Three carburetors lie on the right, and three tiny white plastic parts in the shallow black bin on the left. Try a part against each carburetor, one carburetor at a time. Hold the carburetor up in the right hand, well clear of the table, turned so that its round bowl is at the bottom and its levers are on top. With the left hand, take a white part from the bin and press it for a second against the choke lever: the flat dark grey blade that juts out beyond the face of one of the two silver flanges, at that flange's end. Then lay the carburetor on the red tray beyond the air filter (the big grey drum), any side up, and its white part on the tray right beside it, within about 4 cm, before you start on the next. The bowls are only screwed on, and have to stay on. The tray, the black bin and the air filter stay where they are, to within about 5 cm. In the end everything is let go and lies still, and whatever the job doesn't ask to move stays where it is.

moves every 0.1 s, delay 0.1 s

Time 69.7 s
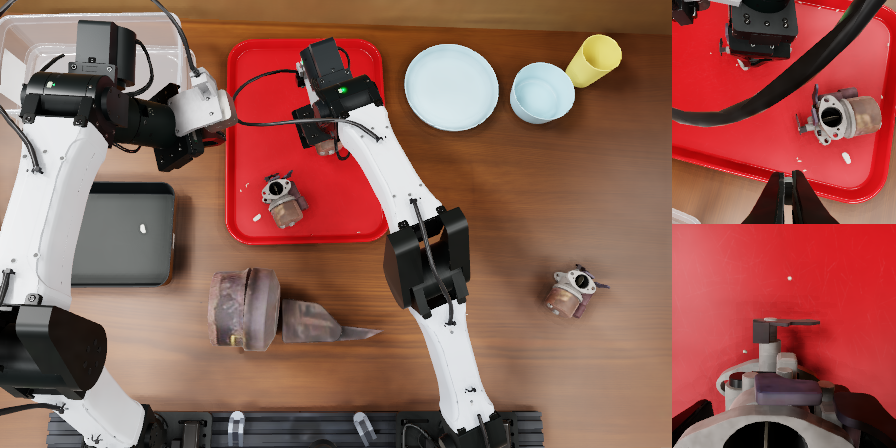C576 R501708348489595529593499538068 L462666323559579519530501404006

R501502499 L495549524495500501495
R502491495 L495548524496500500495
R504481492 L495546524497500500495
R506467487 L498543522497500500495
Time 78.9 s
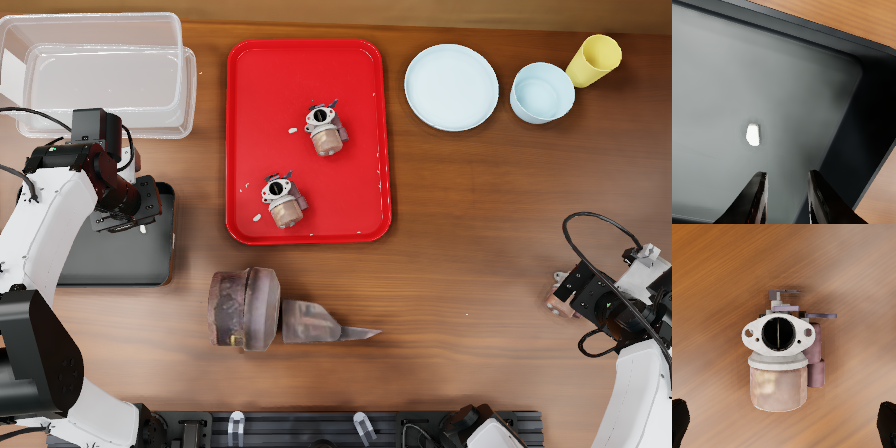C576 R611687269523593528581498441092 L425702300502600499595498530021

R498515501497498505500 L490507496
R497513501497498504500 L492505496
R497511501498498504500 L493503496
R497510501498498504500 L493503497
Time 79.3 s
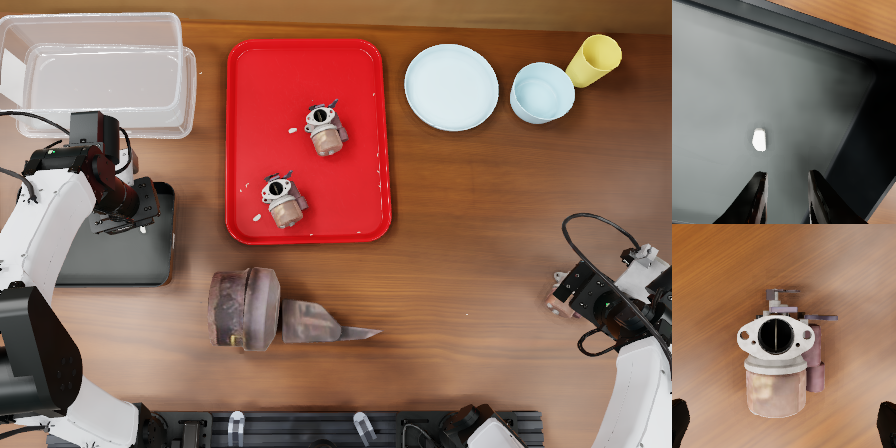C576 R611689269522594527581498441092 L424703299502600499595498531021

R497510501498498504500 L493502497
R497510502498498504500 L494502498
R497507502499498503500 L496502498
R498503501 L498501499
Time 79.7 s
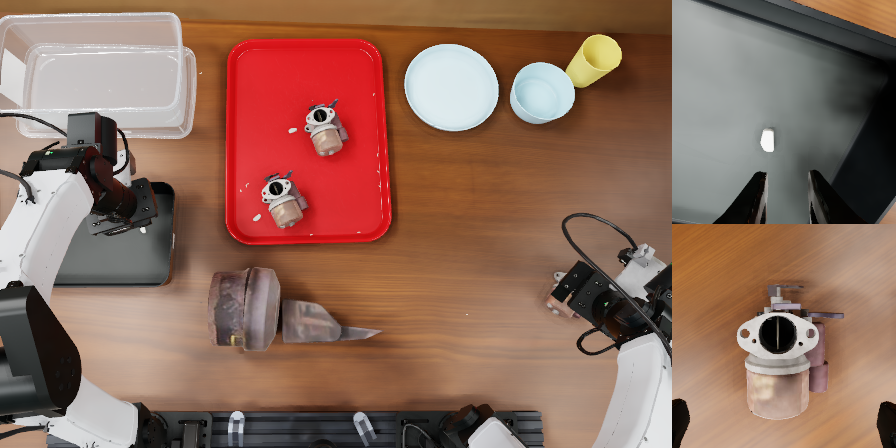C576 R611691269519595526581499442092 L423704299501600499595499532021

hold
hold
hold
hold
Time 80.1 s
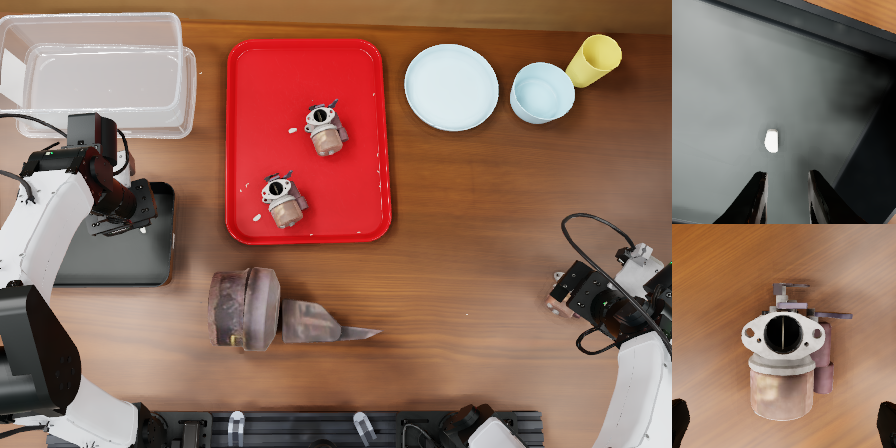C576 R610691270518595526582500443092 L423704298500600498595500532021

R502505500 L495507500
R503510501 L491513499
R503514501 L491518498
R502517500 L495519497
R502517500 L499516498
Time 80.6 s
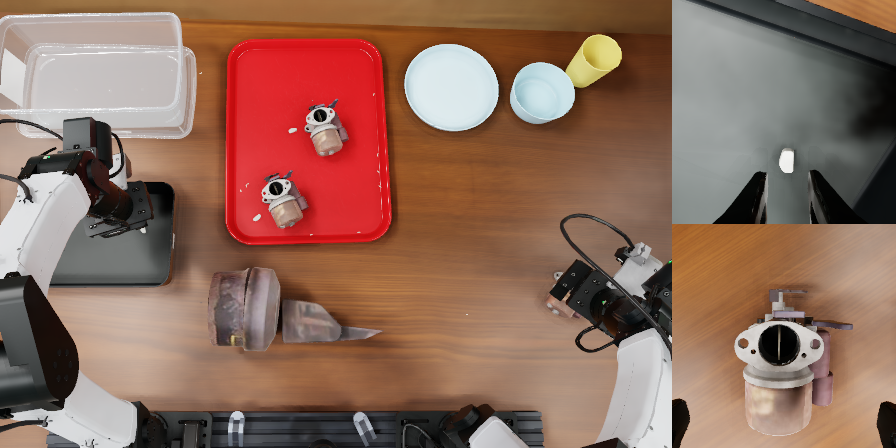C576 R612694271519595527582500443092 L420708299500600499594500533021

R502517500 L500513498
R501516501 L500507499
R501516501 L500502499
R501516502
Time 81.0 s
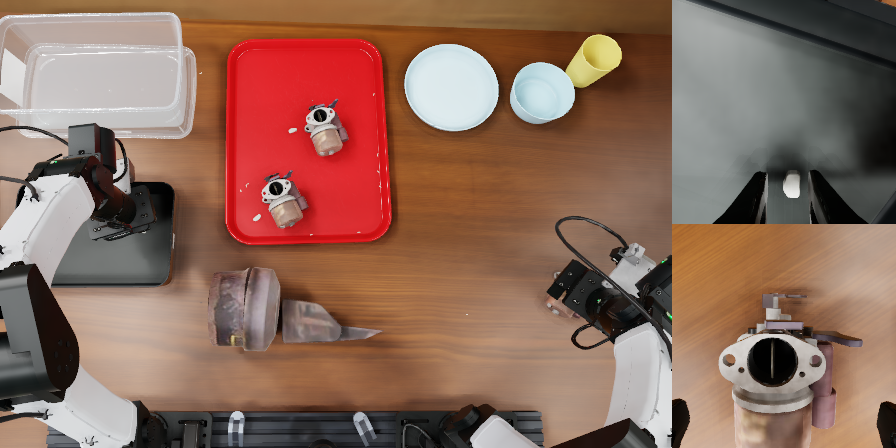C576 R613699271519595527582500443092 L420712298500600498595500532021

R501516502 L500500500
R501516502
R500516502
R499511501 L501500500
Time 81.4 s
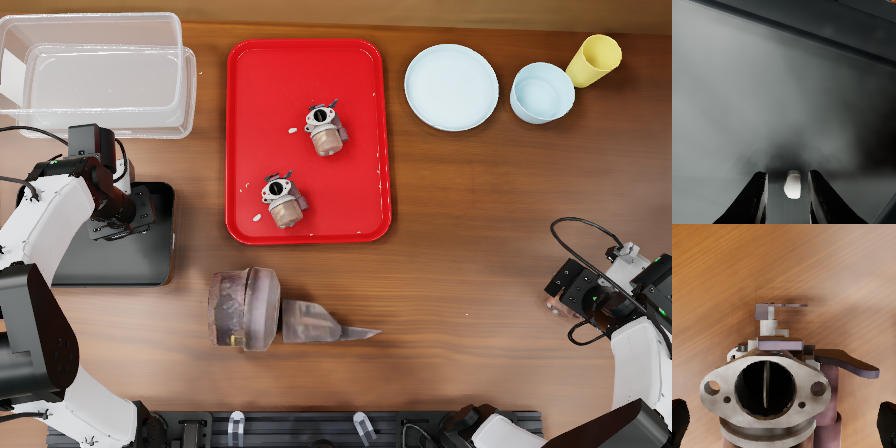C576 R614704273519594527582500443092 L420712298500600498595500532021

R498511501 L501501500
R499510502
R499510501 L501501501
R498509501 L501502501
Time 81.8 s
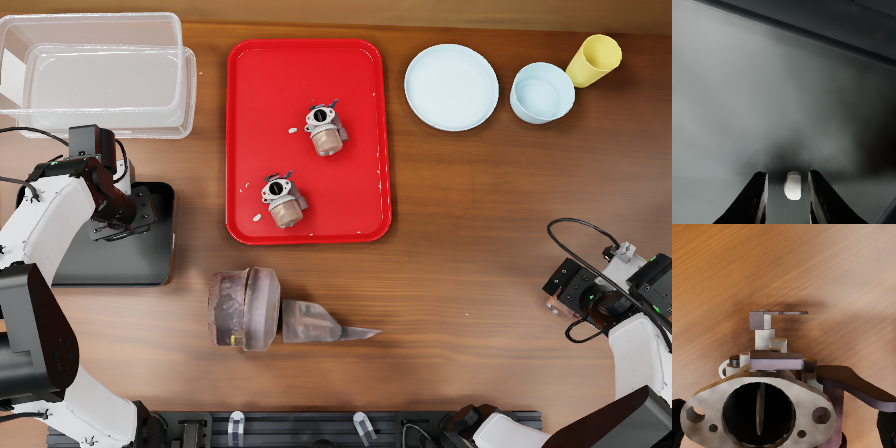C576 R615707273519595527582500443092 L420713298500600498595500532021

R498509502 L500503500
R498508502 L501503500
R497508501 L501504499
R498508501 L501505499
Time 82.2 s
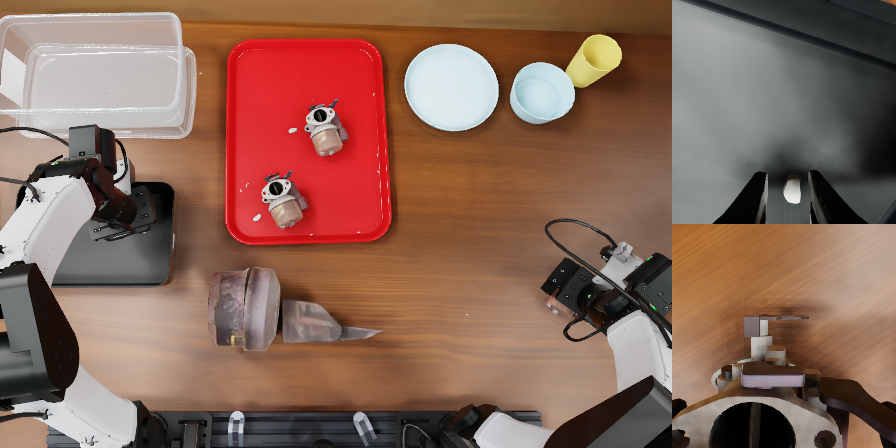C576 R615710274518595527582500443092 L419713298500600499595500532021

R498506501 L501505499
R497505500 L501504499
R497503500 L501503499
R497502500 L501503499
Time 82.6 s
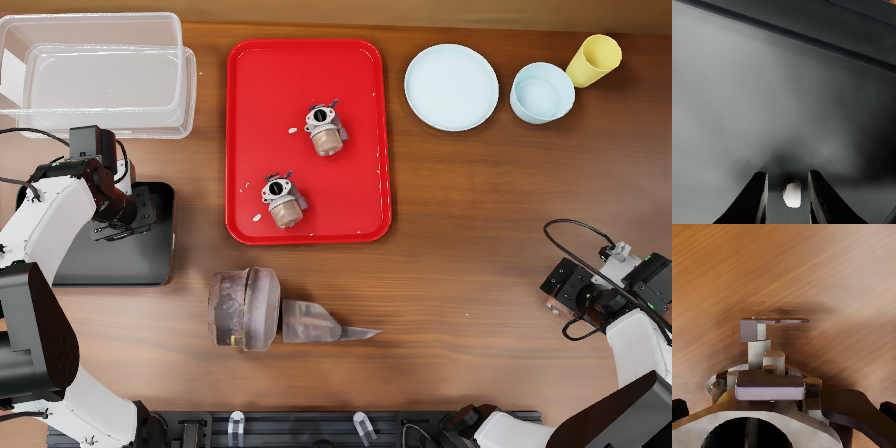C576 R616711274518595526582500443092 L419713298500600499595500532021

R497502500 L501503499
R497502500 L501503499
R498502500 L501503499
L501503499
L501503499
L501503499
L501503499
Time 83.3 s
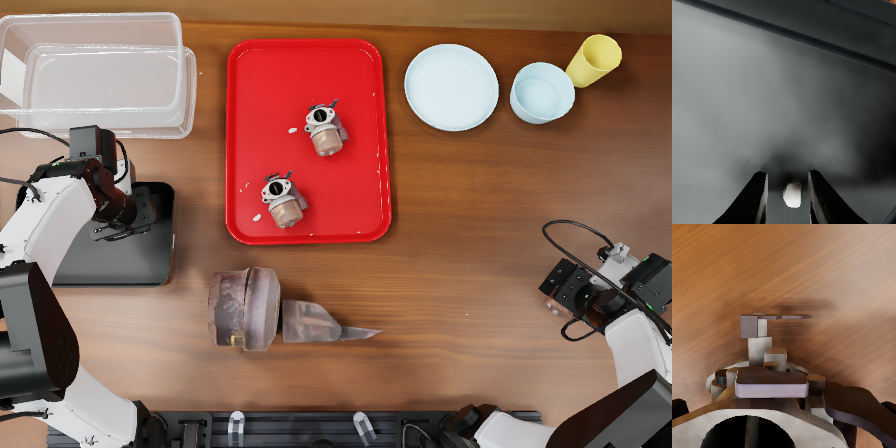C576 R615711274518595526582500443092 L419713298500600499595500532021

L501503499
L501503499
L501503499
R500500500500500500460 L501503499499499500479
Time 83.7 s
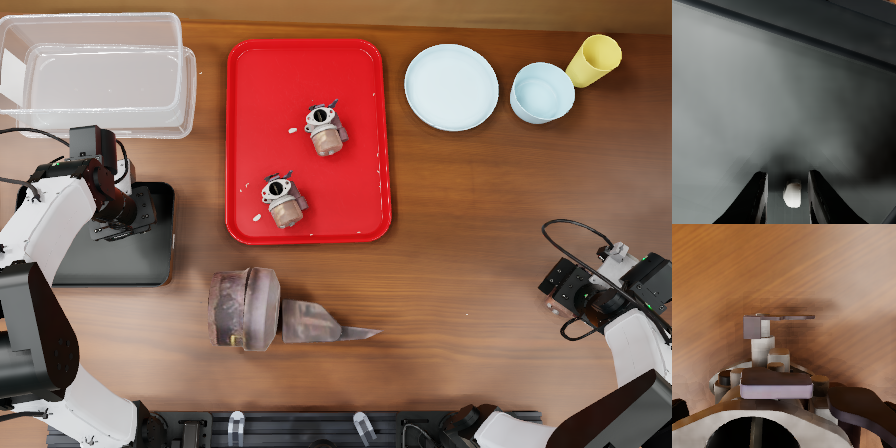C576 R615711274518595526582501442092 L419713298500600499595500532021

R500500500500499500460 L501503499499499500479
R500500500500499500460 L499503497498499501494
R500500500500499500460 L499503497498500501495
R500500500500500500460 L499503497498500501495
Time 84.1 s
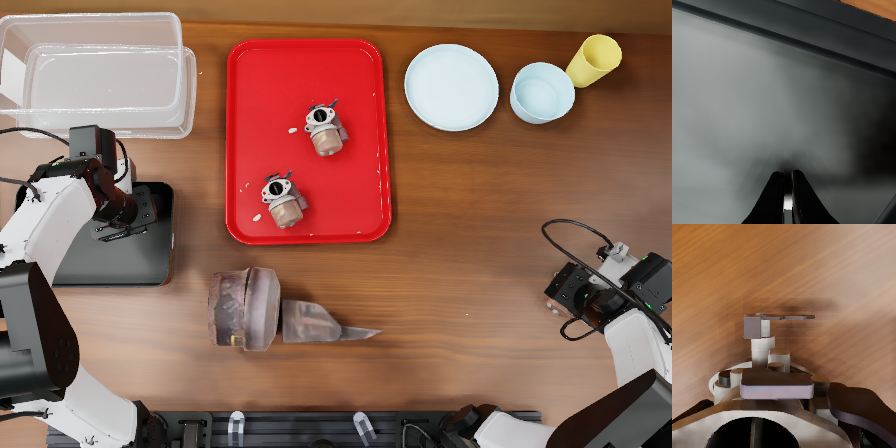C576 R615711274518595526582501442066 L420713299501600500595499532006

R501500500500500500460 L499503497
R501487500 L499490497
R501475500 L499478497
R502453502506495500490 L499463500503504501495
R507434508514491498490 L498449512511509500495
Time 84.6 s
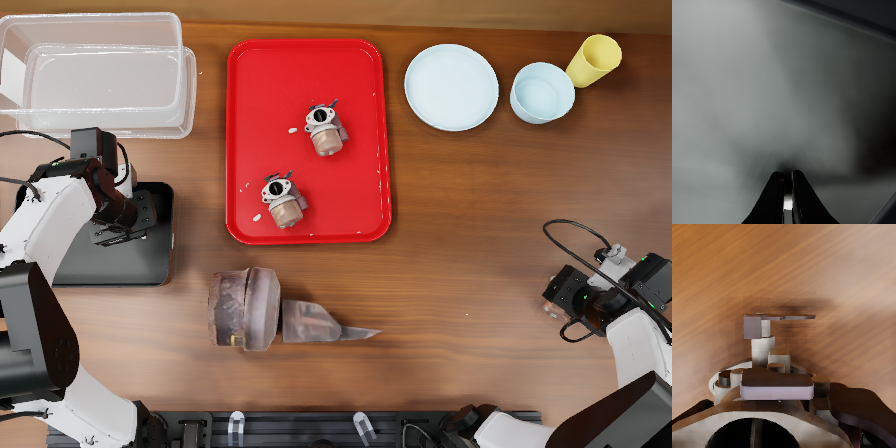C576 R612711271513597522582502443067 L420713295502600494595500532006

R508416520523486496490 L502436520517513500495
R511430523521489494490 L501444521516510500495
R500431523522486496490 L505444520516511499495
R480440523521485500490 L514446517515513498495
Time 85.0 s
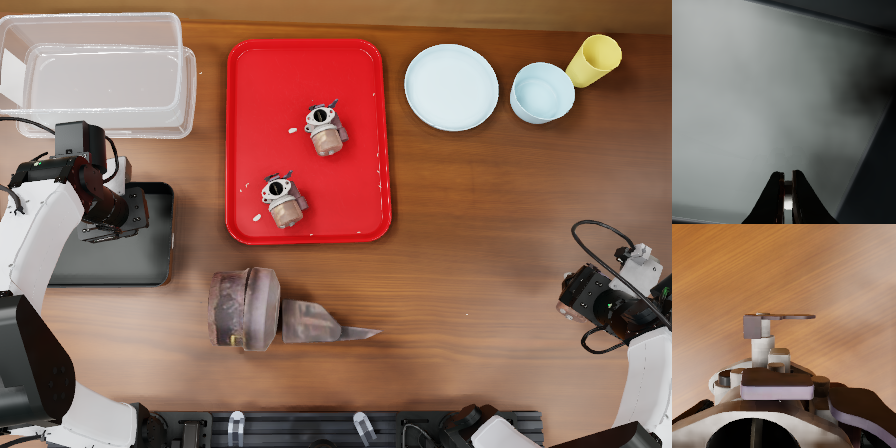C576 R611695272509594534586510450066 L420703296501600500597499523006

R466437527525483500490 L521439519517515497495
R462445532526484499490 L525440522519515497495
R457458531523485500490 L528445521518514496495
R453473525520486502490 L529452518516513496495
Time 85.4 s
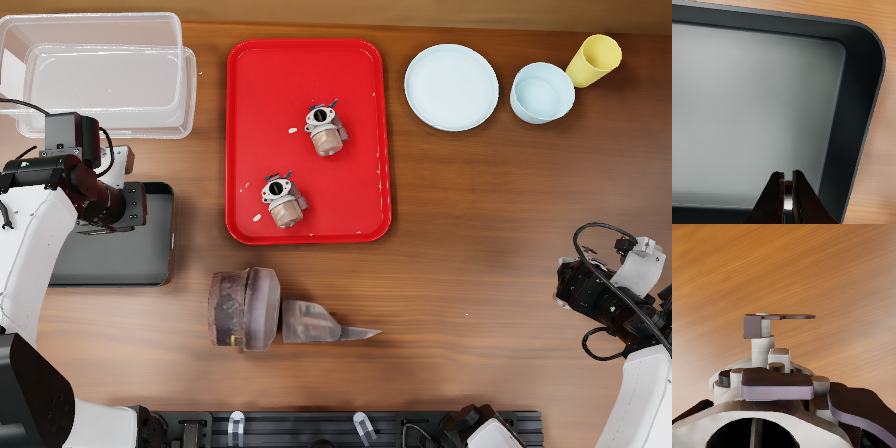C576 R602683278502586550592518465066 L424693298503600509599496512006

R452481521517488504490 L528454516515513496495
R453481520517489505490 L529452516515513496495
R454479520517490505490 L529450516515513496495
R454480519517490506490 L530450516515512496495
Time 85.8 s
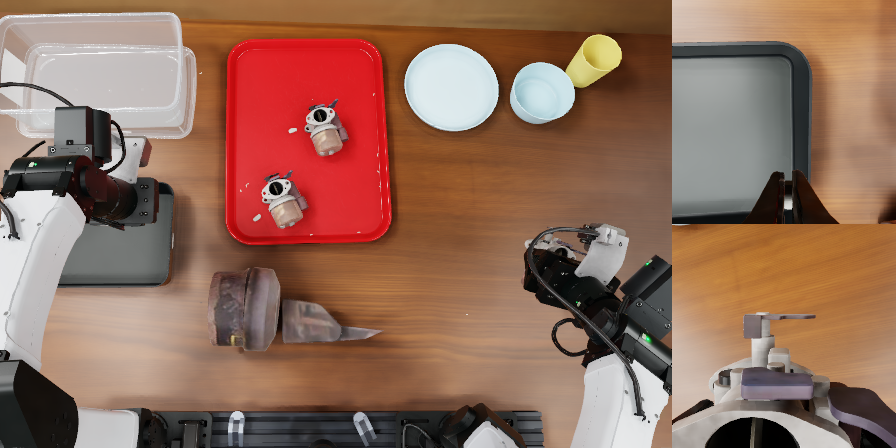C576 R588681285493578562596523481066 L431687301507599515600493500006

R453480518517490506490 L530450514515512496495
R453480518516490507490 L530450513515512496495
R453480517516490507490 L530450512516512496495
R454480516515490507490 L530449512516512496495
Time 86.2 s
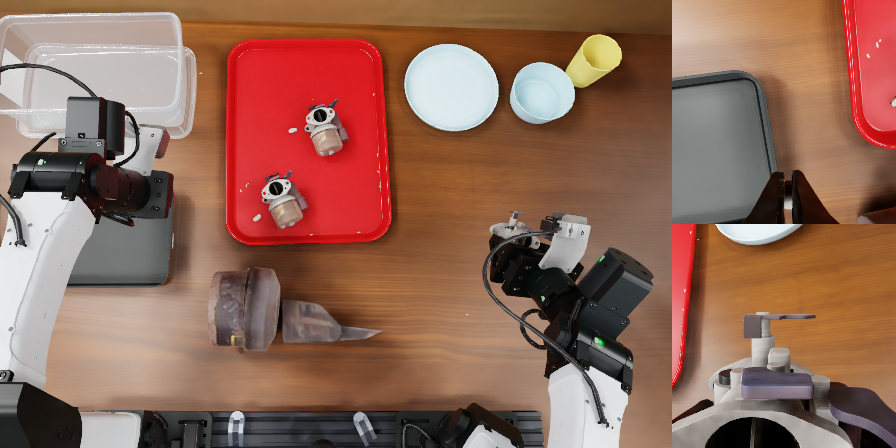C576 R574680291484569571596527496066 L438681304511597521599492489006

R454482515514490507490 L530449510515512496495
R454482515514490507490 L530449511515513496495
R455481514514490507490 L530449510515513495495
R456482514513491507490 L531449509515513495495
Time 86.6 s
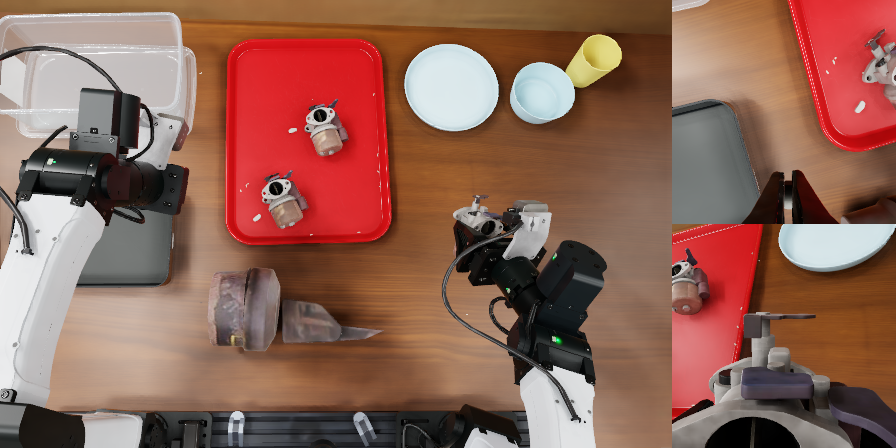C576 R561678296473559576595530510066 L445675306514596526597491479006

R457484514513491506490 L532449508515513495495
R459488514512492506490 L532449507515513495495
R461491514510492505490 L532449506515513495495
R462491514510493505490 L532450506515513495495
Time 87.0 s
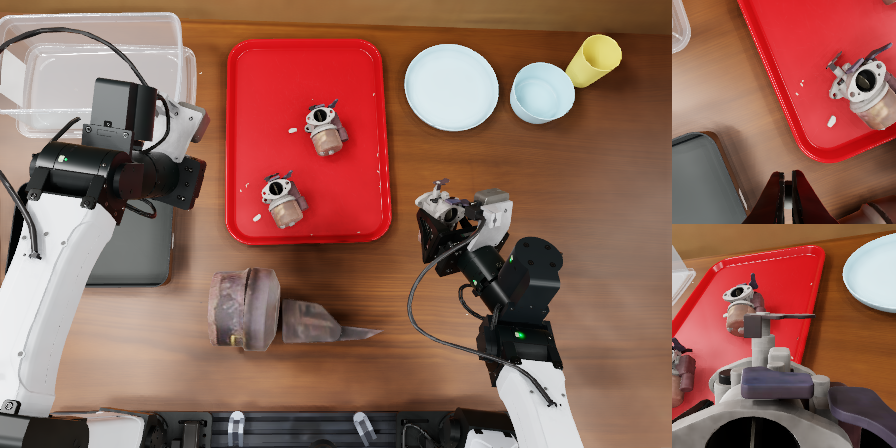C576 R544675301459544580590531529066 L453668309520593531594491466006

R461489515511493505490 L533450506515513495495
R461489515511493505490 L533451506515513494495
R462489516510493504490 L534451506515513494495
R463488516510493504490 L534453507514513494495
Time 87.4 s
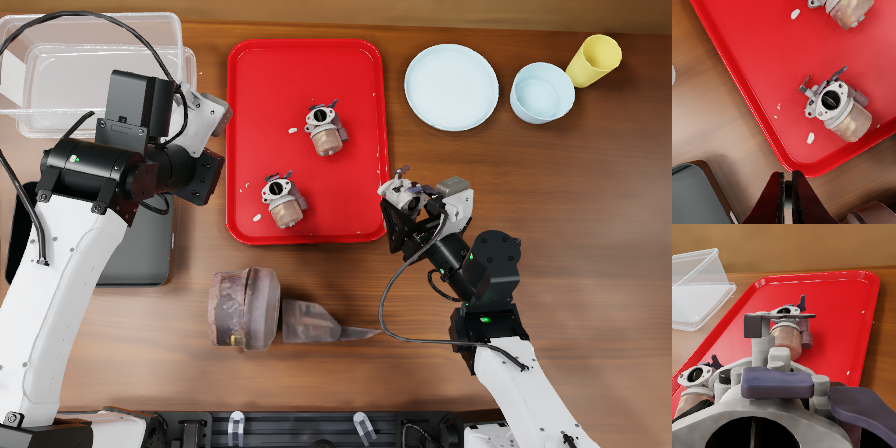C576 R529675306448532579585530543067 L461662311525590536589493456006

R463484518512493504490 L534453507514513494495
R462476521514492505490 L534456508514513494495
R460469523515492505490 L535461507513513495495
R460464525517492506490 L535463507512513495495
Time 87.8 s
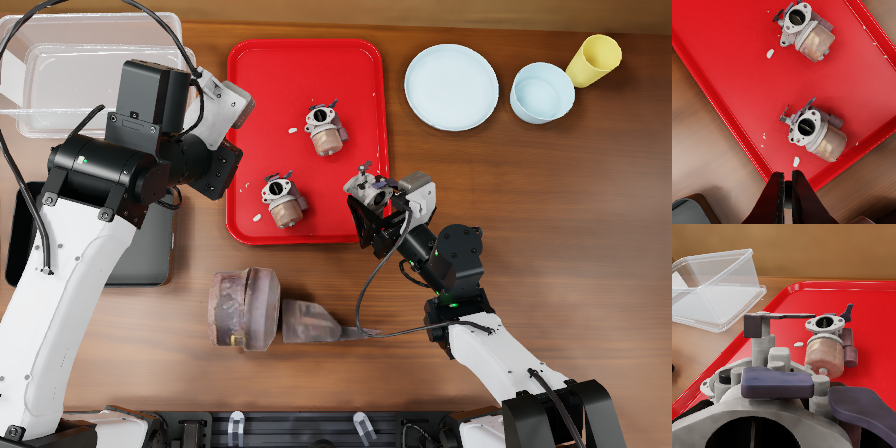C576 R516677309439525575579529555067 L469655314531586541584495446006

R460460524518491506490 L536461506512514495495
R461461523518490506490 L536458507513515494495
R466462519516491505490 L533460505512514495495
R467460516517489505490 L532462504510510495495
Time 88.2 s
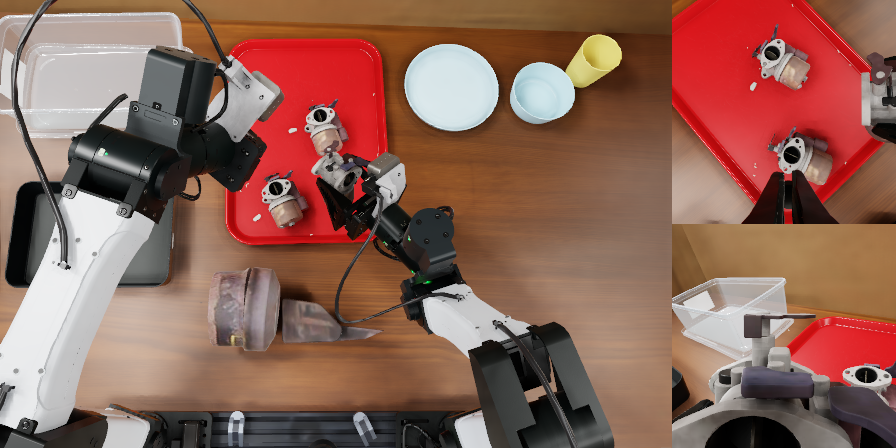C576 R504672315431512571572524565067 L478650316538582543578498437006

R468459513518488505490 L530464503507507496495
R473461512518489505490 L525467501506505496495
R476464509518489505490 L520470499505503496495
R479466507517489504490 L515471498504502497495
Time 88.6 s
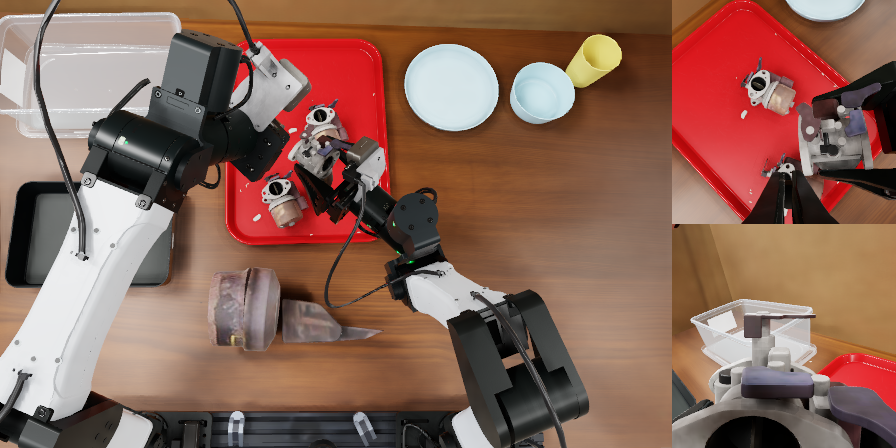C576 R495667319424501565564519575067 L485645319541580544573500432006

R480467506516489504490 L514472498504501497495
R484469504514491503490 L512474498504500497495
R486470503514491503490 L510476497504500497495
R488471503514492503490 L509476497503500497495
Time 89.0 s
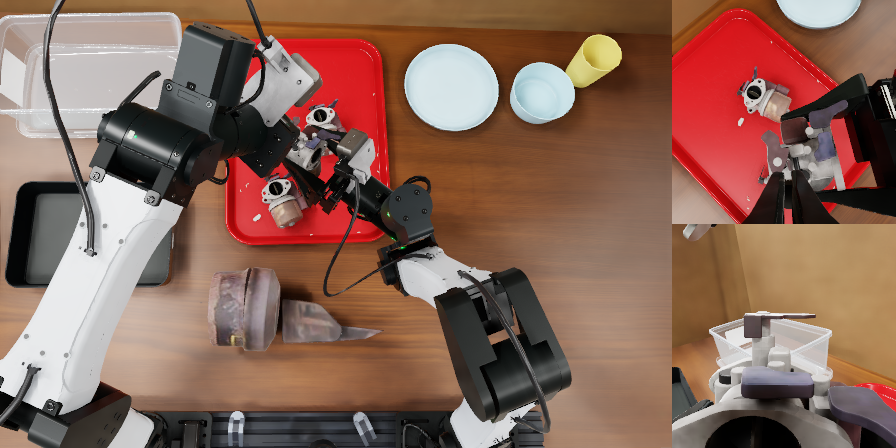C576 R491664321418493557556513582067 L488643319542579544572500431006

R488472504515492503490 L508476497503500497495
R489473504514493503490 L508477497504500496495
R491474504511495503490 L507478496504500496495
R492474504509497502490 L507478496504501496495
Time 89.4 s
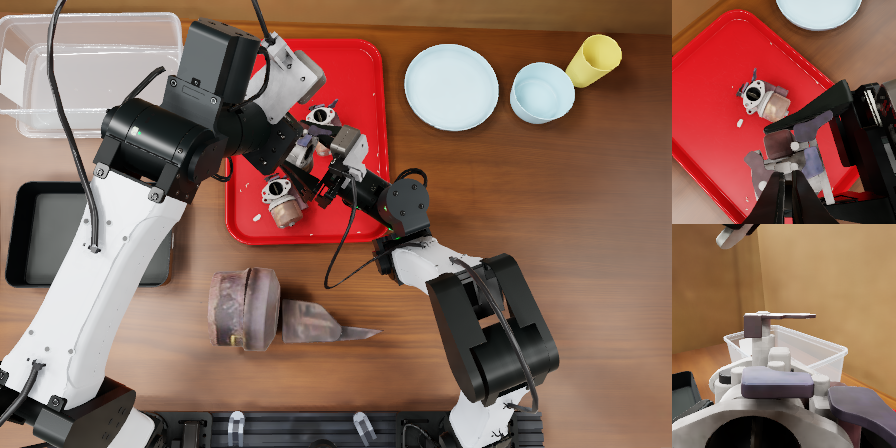C576 R488662321415488551550508586067 L489643320542580544573500431006

R494474504508498502490 L507478496504501497495
R495475504508499502490 L507478496504501497495
R496477504507499502490 L505482495503501497495
R496478504507500502490 L502488496
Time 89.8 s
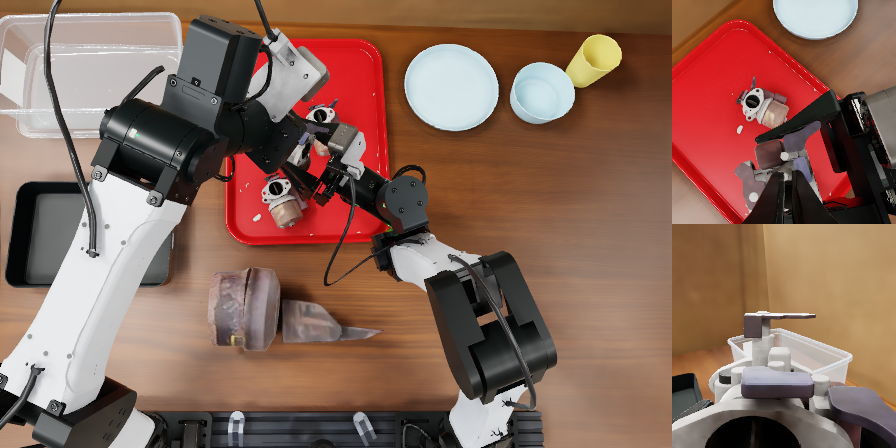C576 R486661321414486549548507587067 L490640320543578545572500431006

R497478504507500502490 L500491496
R497479504507500502490 L501491497
R498482503506500502490 L501493497
R499487501504500501490 L501493497
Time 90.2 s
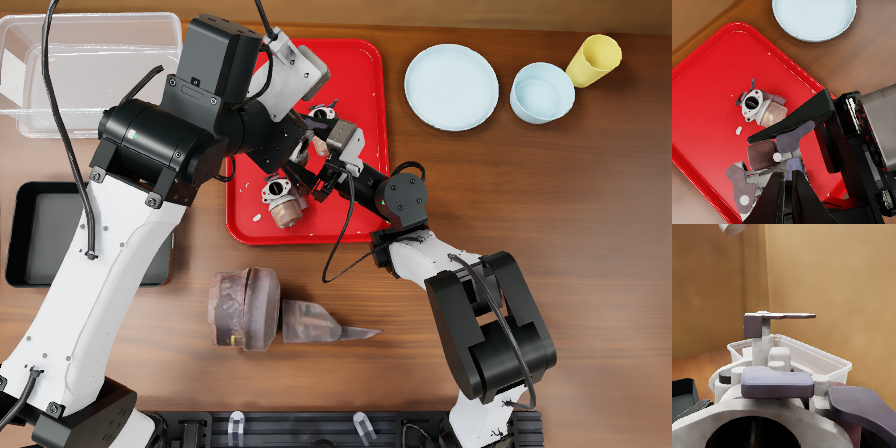C576 R486658322414484548548504588067 L491639320543578545573500431006

R500492500 L500494497
R500494499 L500494498
R500494499 L500495498
R500494499 L500497499
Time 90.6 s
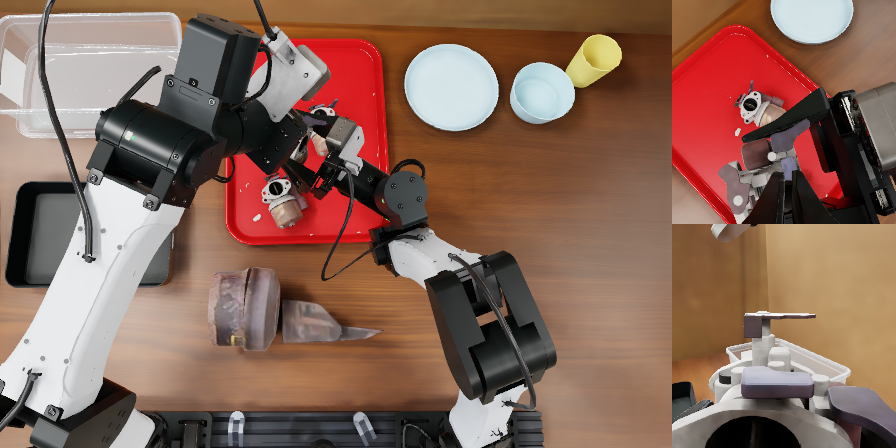C576 R485657323414483548548503588067 L491638319544577546572499431006

R500494499
R501495499
R501495499
R500495499
R500496499
R501496499
R501496499
R500496499
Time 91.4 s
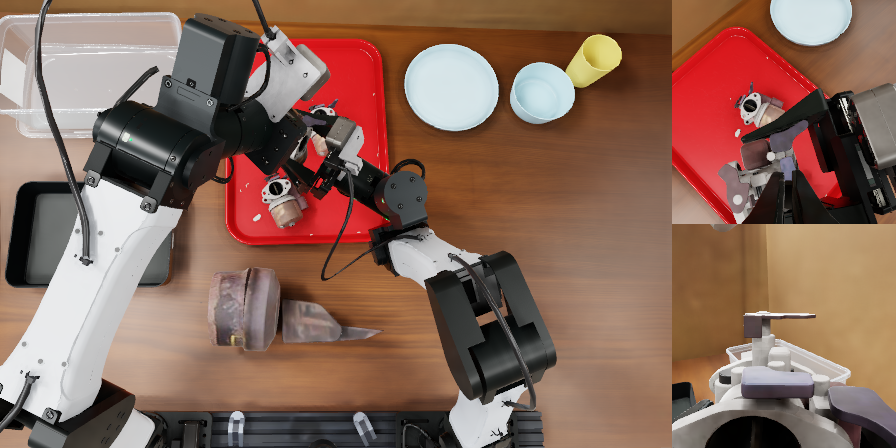C576 R485657323414483547548503588067 L491637319544577546572499431006

R500497500
hold
hold
hold
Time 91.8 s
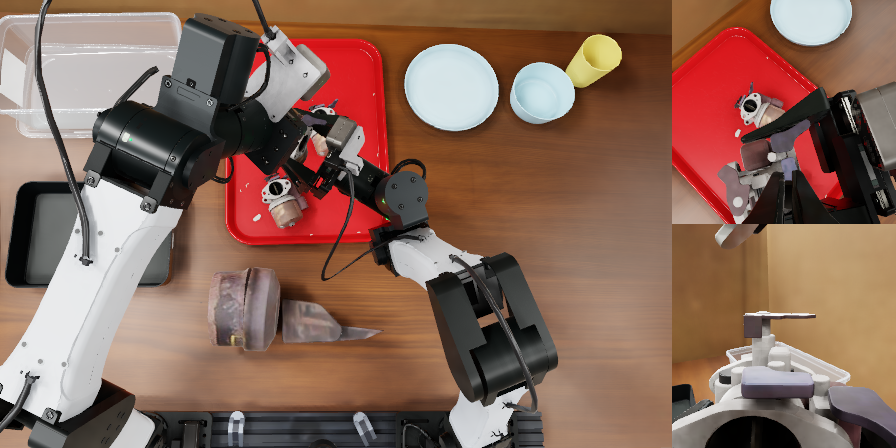C576 R485656322414482547548502588067 L491637319544577546572499431006

L504504503
L508507506
L511511510
L513514515
L514520518
L514527520497498502495
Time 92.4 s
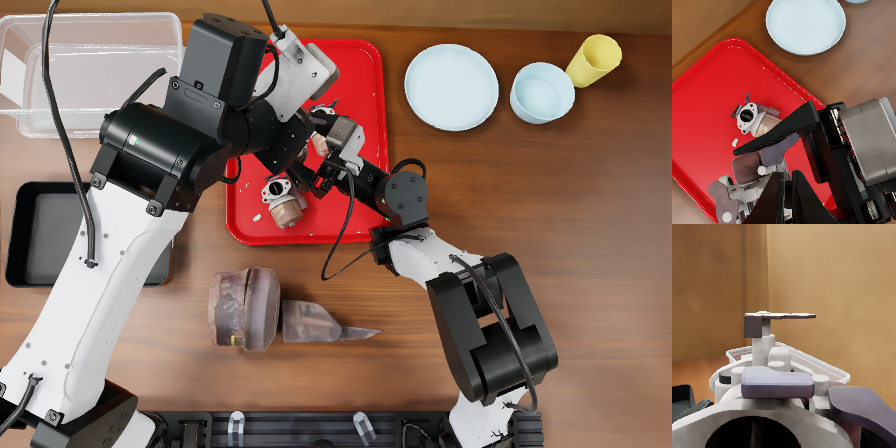C576 R485656322414482547548502588067 L494636319547575547571500430006

L509527516497497502495
L507526515497497502495
L506525514498497502495
L506529513497497503495
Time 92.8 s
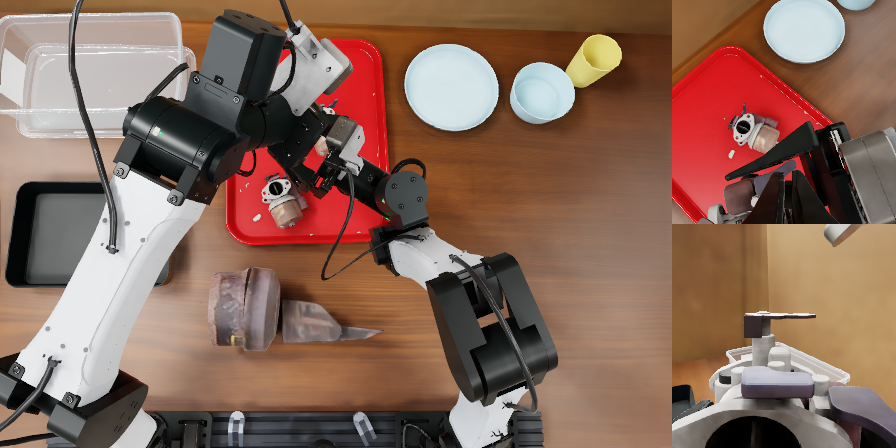C576 R485656322414482547548502588067 L498637322547574548571500430006

L504531511496498504495
L502535509494498504495
L502536509494498504495
L502537509494498504495
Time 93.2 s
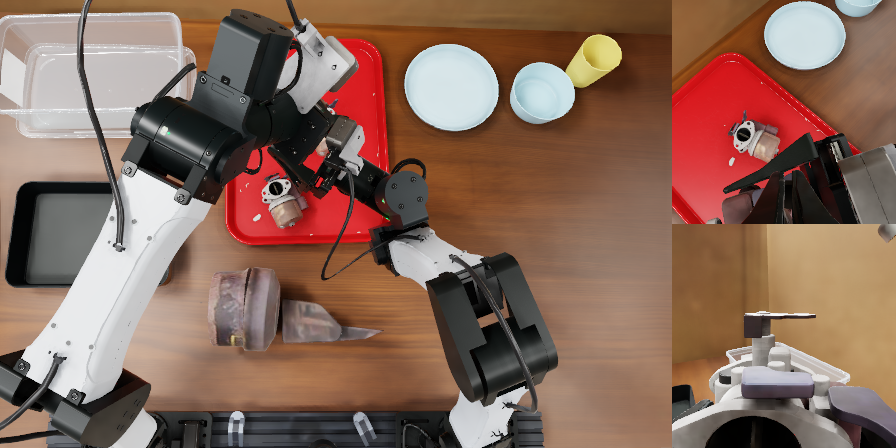C576 R485656322414482547548502588067 L499637323548573549571501430006

L501540507494498504495
L501542506494498504495
L500539505493498505495
L499531504494498504495
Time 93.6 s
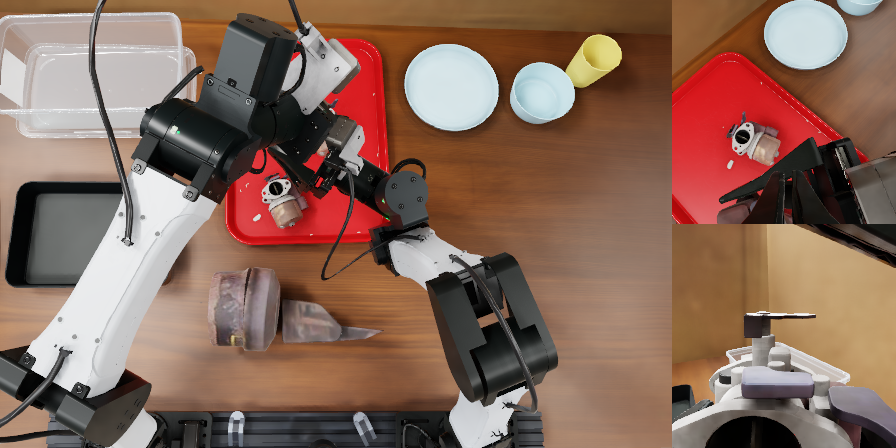C576 R485656322414482547548502588067 L500641324548573549571500430006

L499527504495497504495
L498527504495497504495
L498528504495498504495
L498527505495498504495
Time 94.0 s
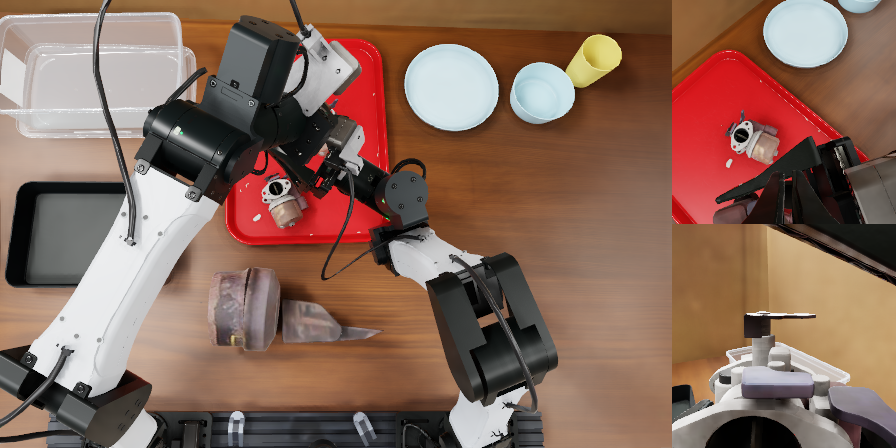C576 R485656322414482547548502588066 L500642324547574548571500430006

L499524505496498503495
L499519504497498502495
L499511502
L499505500
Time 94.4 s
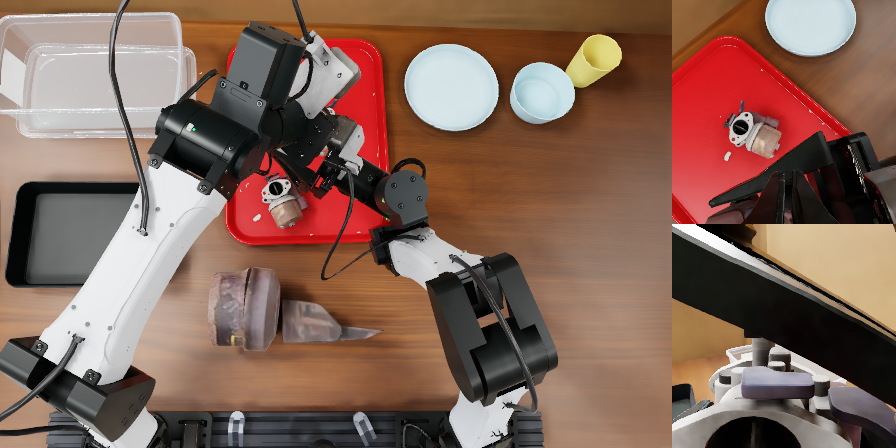C576 R485656323414483547548502588067 L500647325545576547572500431006

L499504500
L499504500
L500504499
L499504499
L499504499
L499503499
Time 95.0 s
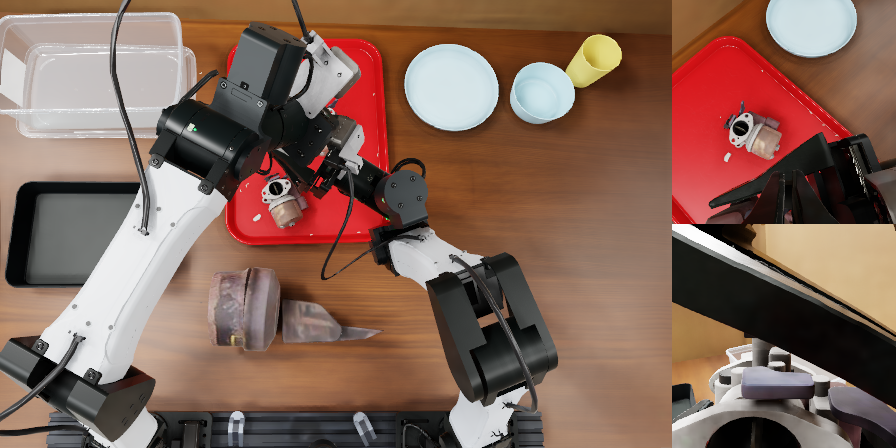C576 R485656323414483548548503588067 L500647325545576547573500431006

L499503499
L499503499
L499503499
L499503499
L497497497
L495490495
L493484493
L492478492
R511509500496501494490 L491475491500497500495
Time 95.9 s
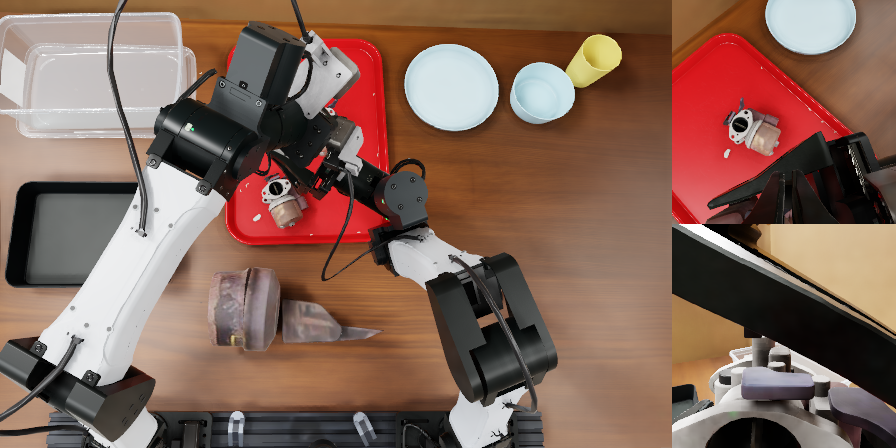C576 R485656322413482546546502589066 L499646324544577546573500431006

R521517500492502488490 L490471490500494500495
R528521495490501482490 L490464492503491499495
R533521491491500480490 L490457495506489498495
R532523488492499479490 L487459492505488498495
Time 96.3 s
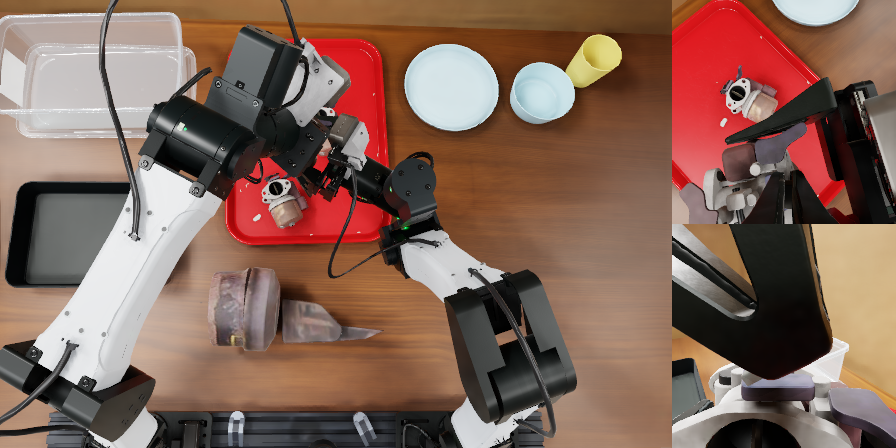C576 R489660322412498548548505587066 L495647320538583541576497436006

R529526485493497479490 L487456489506487497495
R528527484493496479490 L487454488507487496495
R528526485493495479490 L486453485508487496495
R528520488495495480490 L484455483508487497495
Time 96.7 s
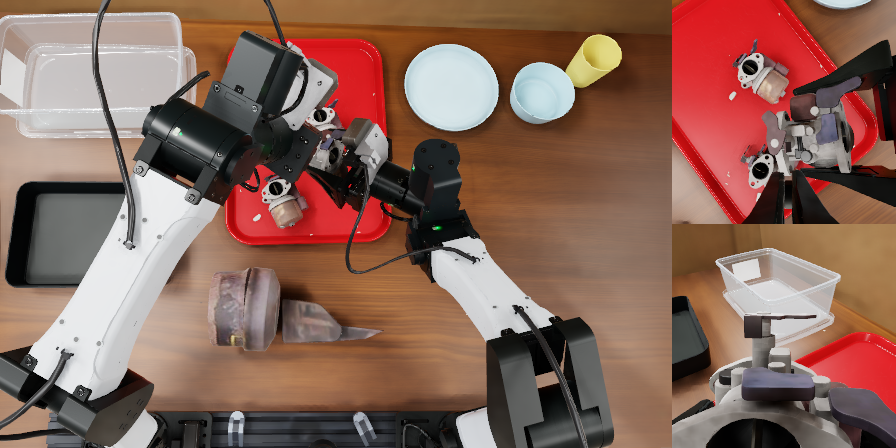C576 R499669319416527547550507586066 L491646317530586541584497446006

R527511492498495481490 L483462482507488497495
R526509494499495481490 L482471481505488498495
R526513495498496481490 L482476481503487499495
R523520497496496480490 L483478481503487499495
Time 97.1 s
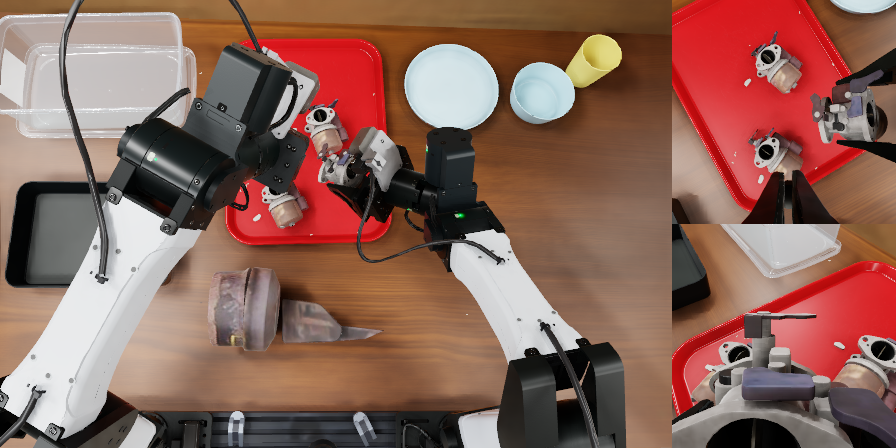C576 R508677315423551539548506587066 L486642312524586545590499456006

R521525497494497480490 L484478482504487498495
R516531500493497480490 L484481482504487498495
R513541500489498479490 L485483482504487499495
R507550499486498478490 L489488485503487499495
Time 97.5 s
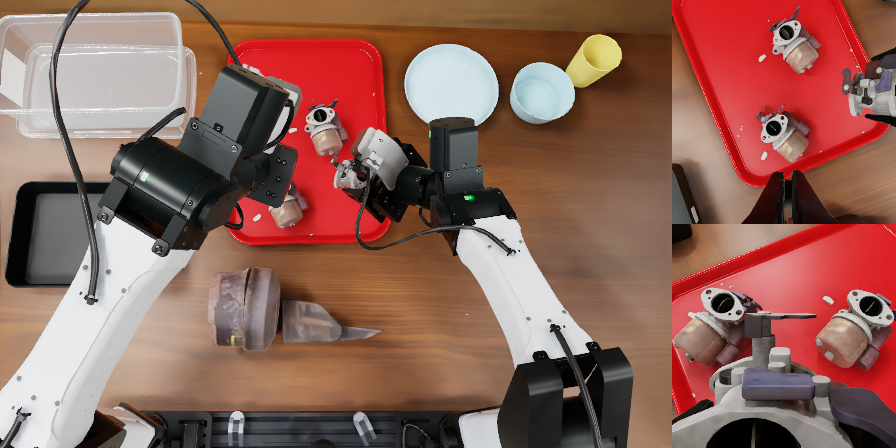C576 R513680315434566536547499588066 L482643308517588545594499466006

R502552498485499478490 L491491488503487499495
R496549497485499479490 L494492492503487499495
R495545497485500480490 L495490494504487498495
R498536496488500485490 L496485496505490498495
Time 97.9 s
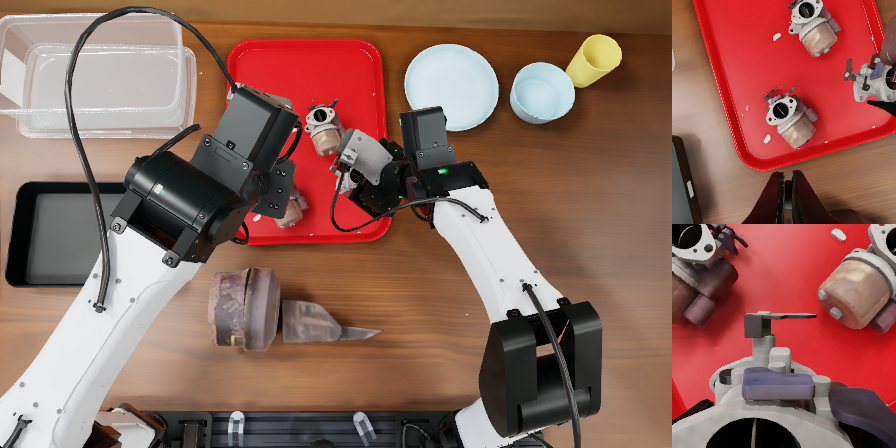C576 R514693317453585526545497589066 L480648304508590543598501479006

R500533495489501487490 L497486497504491498495
R501530493488501488490 L498485498504491498495
R499530492488501489490 L499487498504492499495
R499527490489501492490 L500486500505494499495
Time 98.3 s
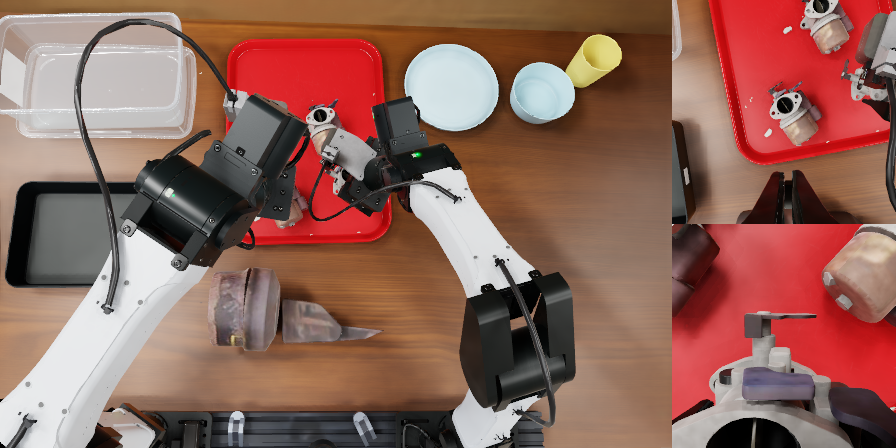C576 R513699319466591521544495590066 L480649303504590543599502487006

R500525490490502495490 L500488501504496499495
R501524490491502497490 L500489501504497499495
R500525489491502498490 L500491501504498499495
R499525488491502499490 L501491501504499499495
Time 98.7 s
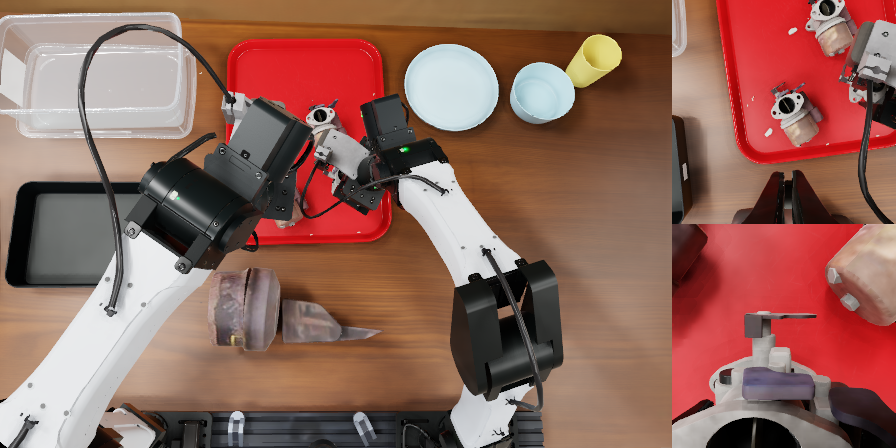C576 R513701320470593520543494590066 L480649303502590544600502491006

R498525488491502500490 L501490501504500498495
R498526487491502500490 L502487502505500498495
R499525486490502499490 L502486502505500498495
R499524484489502499490 L501485502505500498495
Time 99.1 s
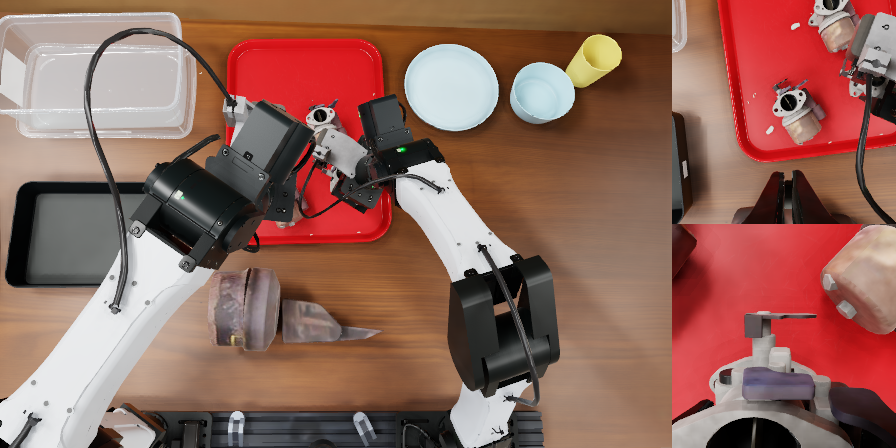C576 R512703321470593521543493590066 L479650302501590543600503492006

R500523484489502499490 L501485502505500498495
R501520484490502500490 L501485502504500498495
R501519485490502500490 L501486501504500498495
R501519485490502500490 L501486501504500498495
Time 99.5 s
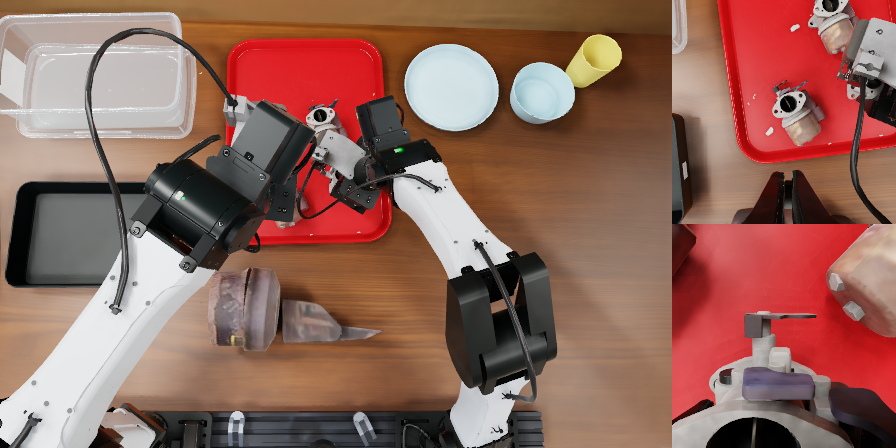C576 R512704320471593520543494590066 L480650303501590544600503492006

R501517486491502500490 L501487501504500498495
R499510491495501501490 L500488501503500498495
R498504494497501501490 L500492501
R498502494 L500497500
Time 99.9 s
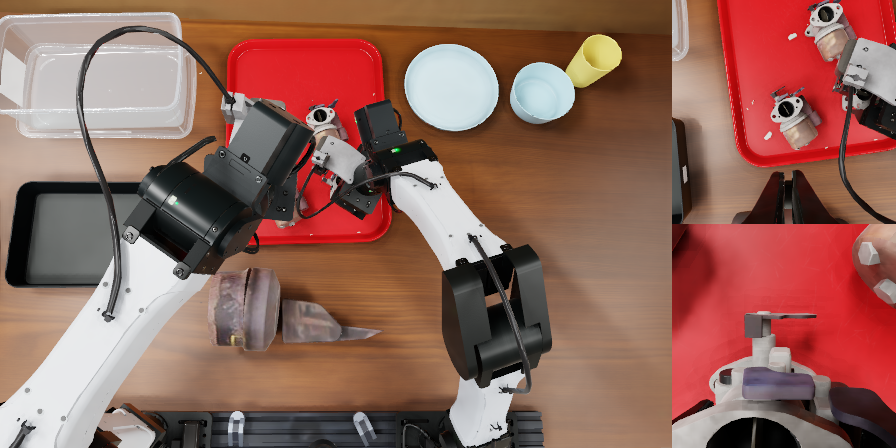C576 R512708318472595515545499589066 L480647303502589546600502492006

R499502495
R500502496
R501502497
R501502497
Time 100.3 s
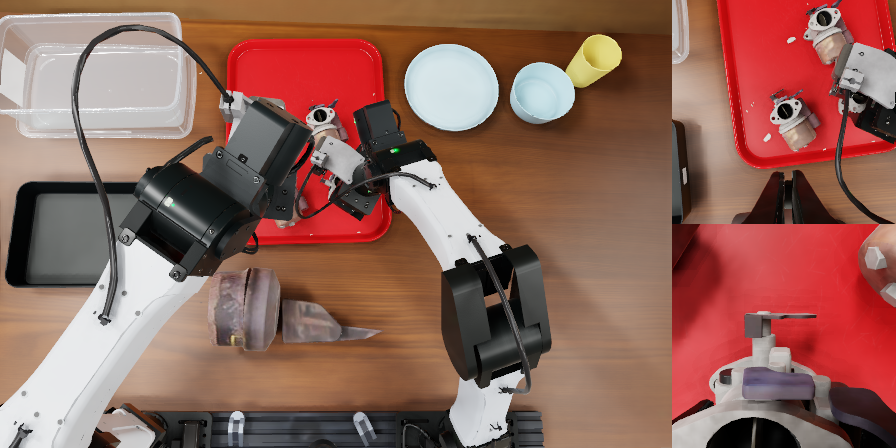C576 R512708318471595514545500589066 L480646303503588547600501492006

R501502497
R501501498
hold
hold
